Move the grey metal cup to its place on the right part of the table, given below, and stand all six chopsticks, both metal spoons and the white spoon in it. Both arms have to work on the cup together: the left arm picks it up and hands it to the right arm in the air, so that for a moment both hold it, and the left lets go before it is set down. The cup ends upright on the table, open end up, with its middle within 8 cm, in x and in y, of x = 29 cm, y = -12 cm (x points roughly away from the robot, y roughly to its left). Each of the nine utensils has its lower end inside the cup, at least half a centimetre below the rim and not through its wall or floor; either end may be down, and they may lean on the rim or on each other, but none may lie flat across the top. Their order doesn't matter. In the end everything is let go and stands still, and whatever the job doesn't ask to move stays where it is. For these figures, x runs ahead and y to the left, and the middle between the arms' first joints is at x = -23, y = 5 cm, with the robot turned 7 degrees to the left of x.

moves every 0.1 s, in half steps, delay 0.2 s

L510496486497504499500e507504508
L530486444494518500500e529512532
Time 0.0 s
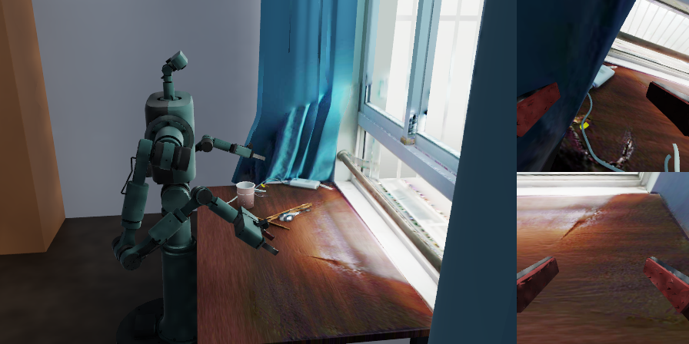C520 R513683595576565510512501401086e400678568 L503677807592536515524476406086e373683779

L550470394487536500500e562522562
L552460350489552504500e591522589
L534460323495564510500e616514608
L500472318508572516500e633496621
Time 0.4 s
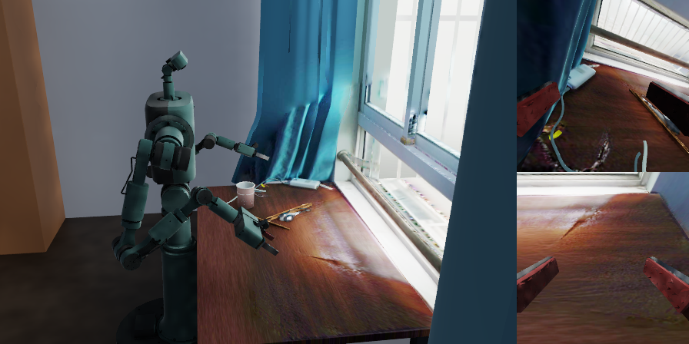C520 R513683595576565510512501401086e400678568 L510673790593537495507470405086e382685788

L460496342524574523500e641474624
L426526389537568531500e637452619
L409546445551558532500e626432613
L408556500556546528500e603424598
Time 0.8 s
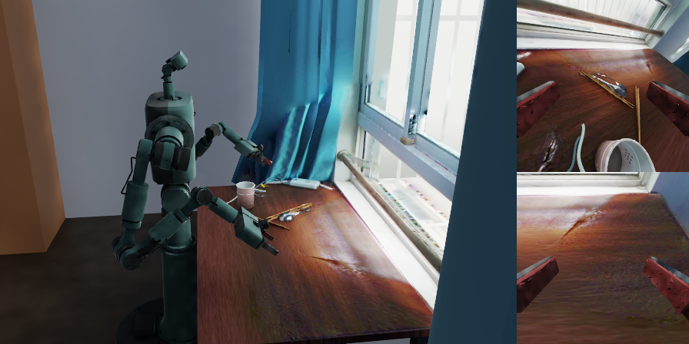C520 R513683595576565510512501401086e400678568 L507670754572553455462475411086e409683812

L420554539552536525500e577424580
L440542550544524520500e553438557
L465524539528512511500e532460533
L487508518510504505500e511484513
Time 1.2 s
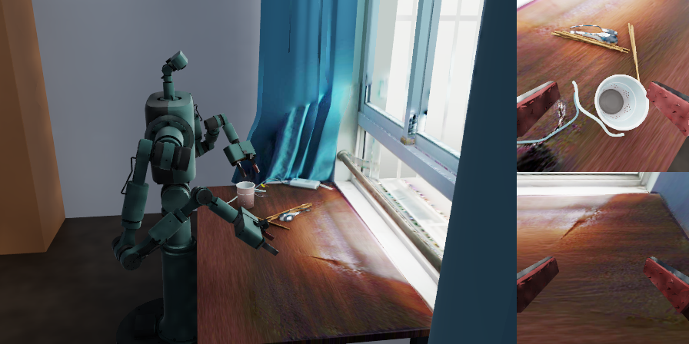C520 R513683595576565510512501401086e400678568 L489680754543582462438496422086e429669831

L495504504
L496504501
L496504501
L496504501
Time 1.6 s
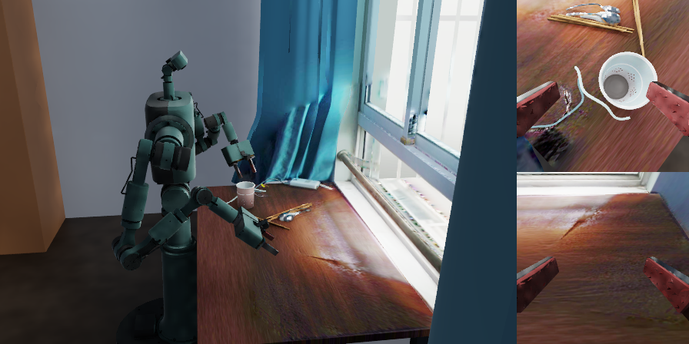C520 R513683595576565510512501401086e400678568 L486682758539586467435500424086e433665834

L496504500
L497504499
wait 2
L502510499500500500464
L506522498500500500464
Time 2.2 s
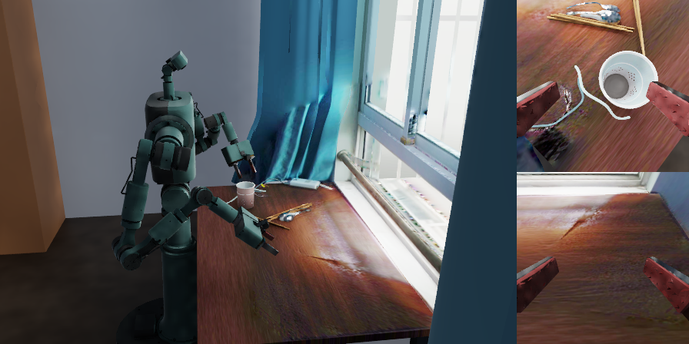C520 R513683595576565510512501401086e400678568 L486682758539586467435501424086e432665834

L507526495500500500478e473536468
L505526496500500500494e471544457
L503528492
L506526493
